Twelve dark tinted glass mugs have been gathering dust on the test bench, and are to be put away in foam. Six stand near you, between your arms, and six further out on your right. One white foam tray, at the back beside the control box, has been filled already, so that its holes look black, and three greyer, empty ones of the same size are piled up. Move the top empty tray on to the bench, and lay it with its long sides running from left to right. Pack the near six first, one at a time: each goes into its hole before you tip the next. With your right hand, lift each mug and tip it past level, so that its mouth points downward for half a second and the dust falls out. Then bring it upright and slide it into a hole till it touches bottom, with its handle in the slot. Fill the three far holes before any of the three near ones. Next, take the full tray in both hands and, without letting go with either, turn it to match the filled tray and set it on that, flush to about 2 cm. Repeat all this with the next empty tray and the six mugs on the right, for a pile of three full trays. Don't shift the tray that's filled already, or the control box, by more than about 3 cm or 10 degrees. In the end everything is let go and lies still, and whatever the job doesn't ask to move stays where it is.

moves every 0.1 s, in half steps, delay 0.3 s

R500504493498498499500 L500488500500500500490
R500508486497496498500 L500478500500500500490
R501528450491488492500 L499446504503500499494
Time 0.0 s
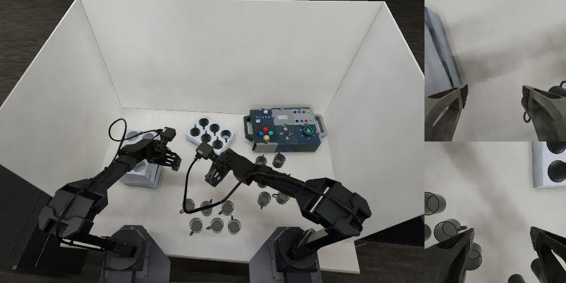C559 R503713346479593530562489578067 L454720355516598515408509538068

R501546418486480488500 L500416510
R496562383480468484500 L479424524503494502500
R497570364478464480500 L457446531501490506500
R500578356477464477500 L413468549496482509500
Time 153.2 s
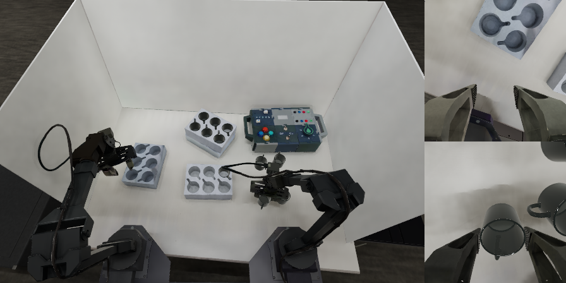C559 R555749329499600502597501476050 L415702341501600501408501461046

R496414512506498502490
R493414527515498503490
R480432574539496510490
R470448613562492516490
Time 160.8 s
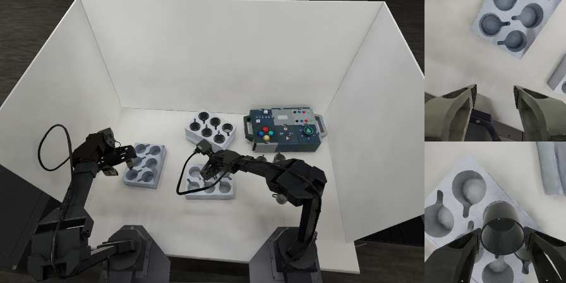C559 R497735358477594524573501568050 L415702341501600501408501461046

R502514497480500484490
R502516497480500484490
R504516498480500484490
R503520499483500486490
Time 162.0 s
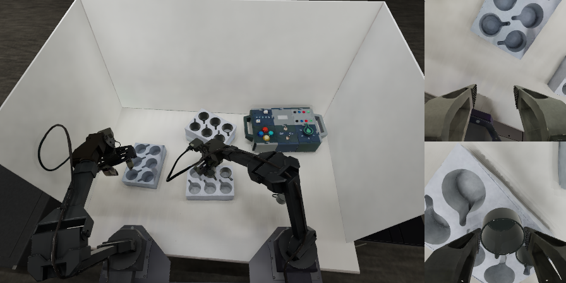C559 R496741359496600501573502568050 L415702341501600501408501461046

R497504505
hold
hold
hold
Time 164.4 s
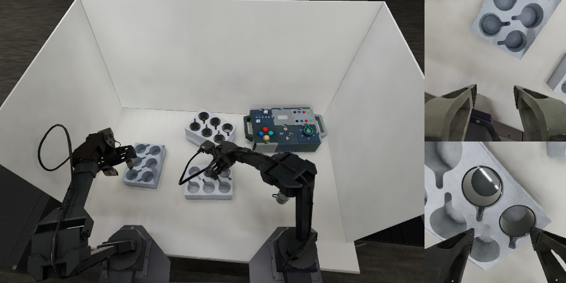C559 R511739354497600501573502568067 L415702341501600501408501461046

R647502446499504497500
R648504444
R647504441499504497500
R642508442498506496500
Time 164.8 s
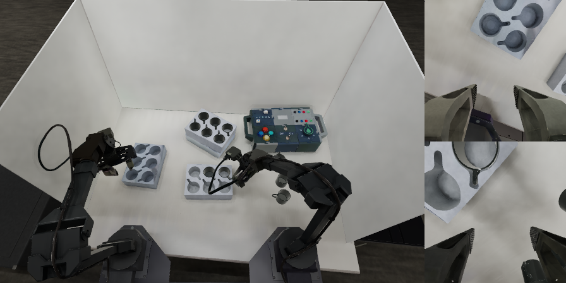C559 R537738345497600502574500568067 L415702341501600501408501461046

R634512444497506498500
R602514454496504499500
R570512466
R534510479
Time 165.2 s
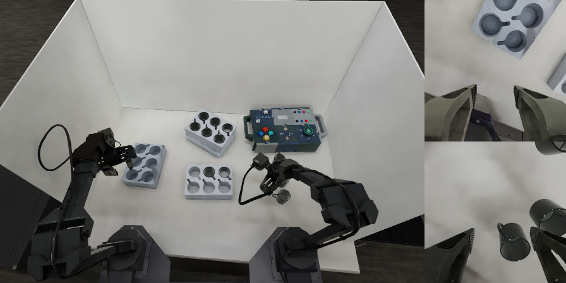C559 R564738337500600503574498567067 L415702341501600501408501461046

R514508487
R501508491
R498508492
R498508492
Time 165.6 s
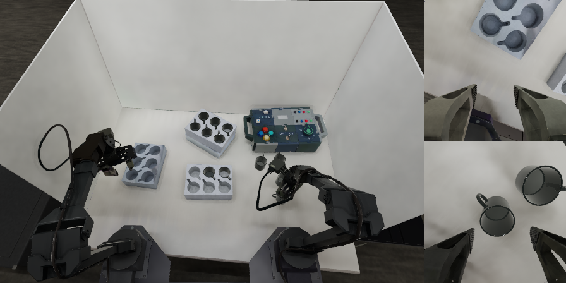C559 R576739332500600503575498566067 L415702341501600501408501461046

R497506493
R499506494
R498506496
R499504494
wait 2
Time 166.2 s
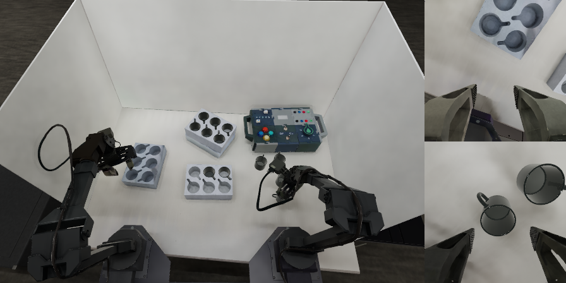C559 R576739332500600502575498566067 L415702341501600501408501461046

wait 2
R498504499
R498508499
R498524499
R497538498
R497542501
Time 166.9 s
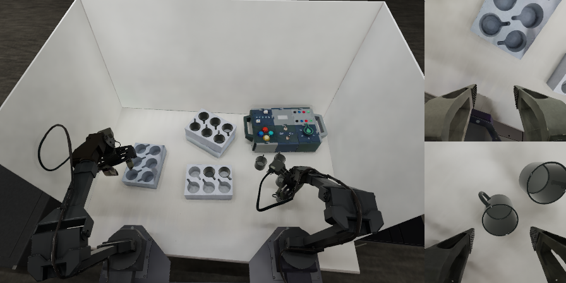C559 R576740331500600501575499566067 L415702341501600501408501461046

R499542502
R499528502
R500516500
R498506499501500498490
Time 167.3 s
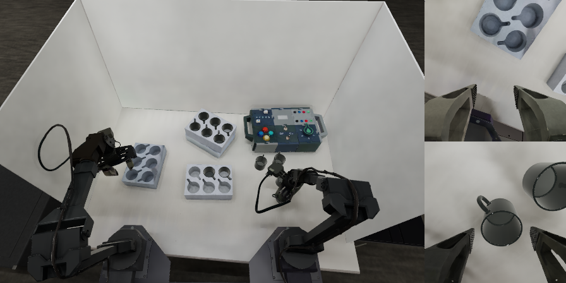C559 R576746331500600502575499566067 L415702341501600501408501461046

R500502500501502498490
R498500499500500500494
hold
hold
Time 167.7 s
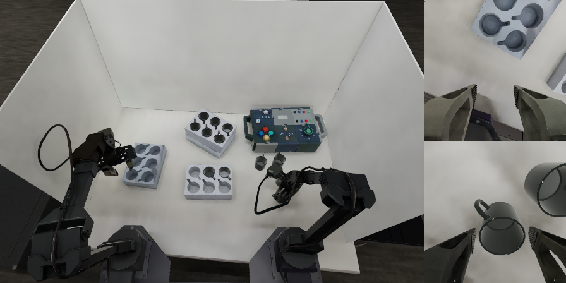C559 R576749331500600502576499565060 L415702341501600501408501461046

hold
R499500502500498500479
R500500500500500500479
R500500500500500500487
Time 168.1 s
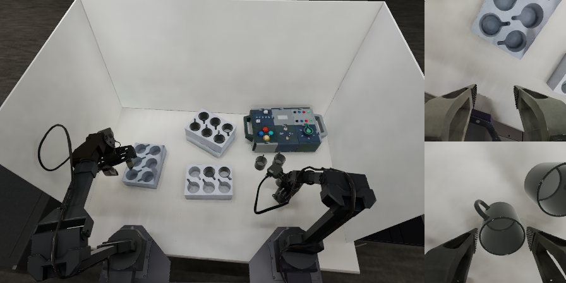C559 R576749331500600502576499565057 L415702341501600501408501461046

R500500500500500500487
R500500500500500500487
R500492500
R500484500
R499452502
R499424504
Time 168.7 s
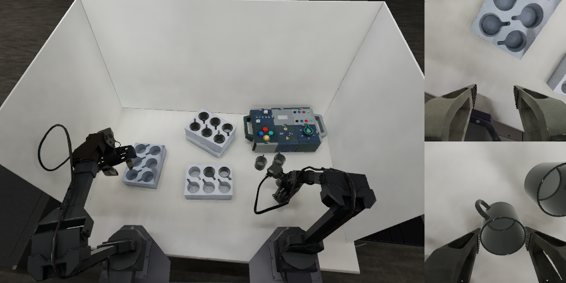C559 R576749331500600502576499565050 L415702341501600501408501461046

R500412514508498498490
R503412531514496497490
R508432576539488493490
R511448617563480490490
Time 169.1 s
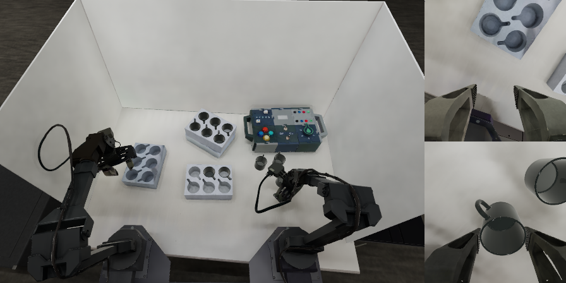C559 R575741330500600501576500565050 L415702341501600501408501461046

R515442654586474484490
R515428671601470480490
R514404663607470472490
R515384651608476467490
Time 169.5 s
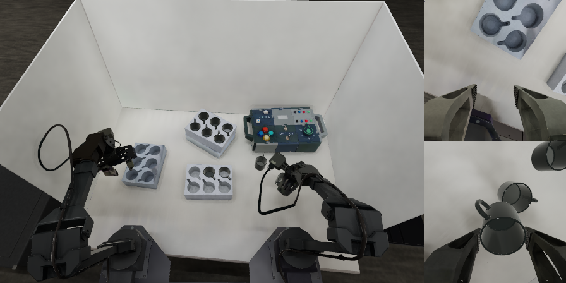C559 R577729346504595532567474569050 L415702341501600501408501461046

R516366625605484464490
R513352608605488464490
R507340578605492461490
R501330554605494461490
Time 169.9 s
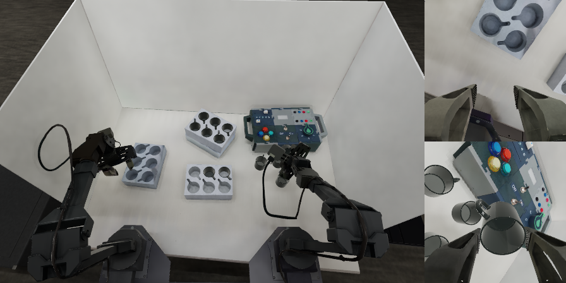C559 R579711372509555583544423546050 L415702341501600501408501461046

R496326524606498459490
R494328501606502459490
R494348484594506466490
R492372473581508474490
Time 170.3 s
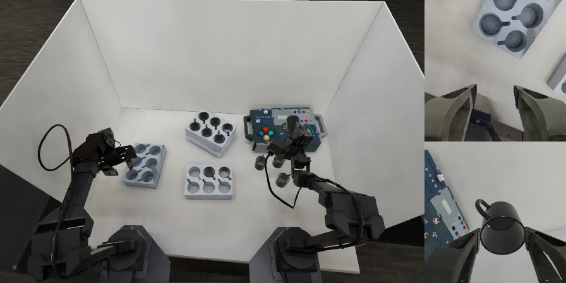C559 R580684382511493599518402491050 L415702341501600501408501461046

R496416478555504484490
R497450486532502493490
R501472496516500499490
R503480499510500500490
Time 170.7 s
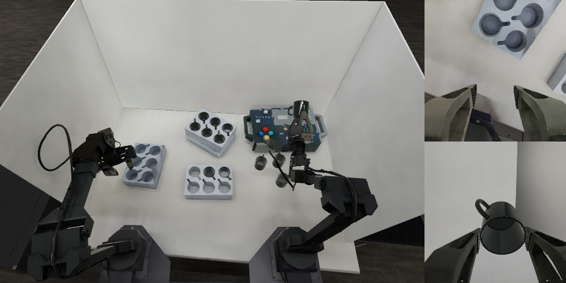C559 R579665379509450586500413450050 L415702341501600501408501461046

R502484501507500500490
R503486502
R503486502
R503486502
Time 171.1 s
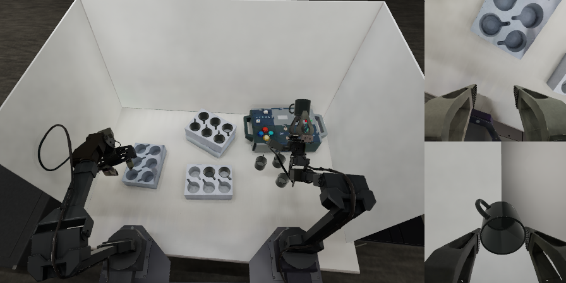C559 R578662377508443582498418443050 L415702341501600501408501461046

R503488499
R503492499
R503494499
R501496498
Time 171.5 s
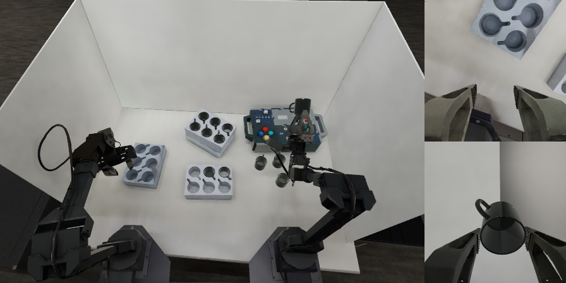C559 R578661378508442581498418442050 L415702341501600501408501461046

hold
hold
hold
R492504504497498501490
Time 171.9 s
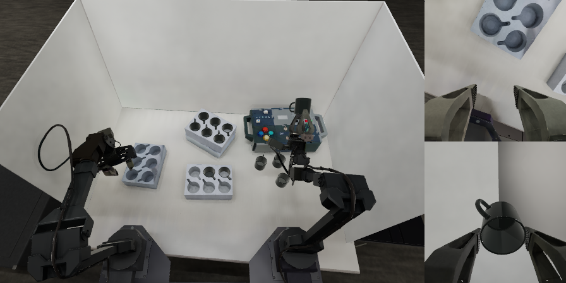C559 R578660378508442581498419442050 L415702341501600501408501461046

R484508506493498500490
R440534520476488496490
R399556530461478490490
R344592533440466481490
R309614526430458471490
R291632506425452460490
R290636491427450454490
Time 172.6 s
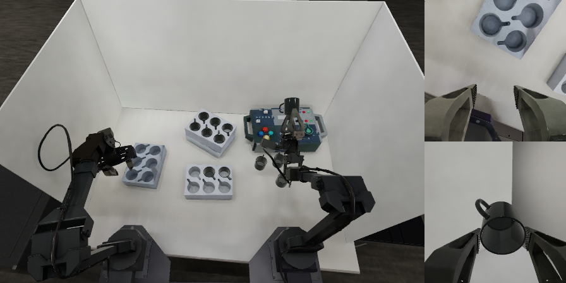C559 R567666382500455589500411455050 L415702341501600501408501461046

R301632472433450446490
R309630456439448441490
R328630439443446434490
R341628427446444431490
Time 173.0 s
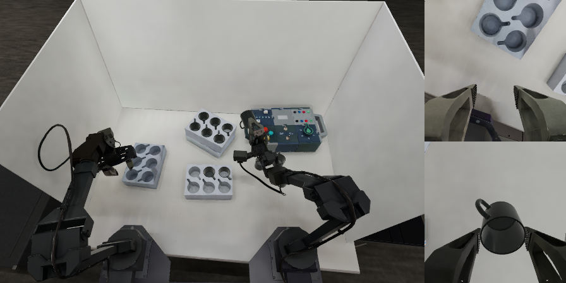C559 R532688384468500595484401495050 L415702341501600501408501461046

R363622417452442425490
R377612410456438423490
R406592418463444433490
R428574428469450442490
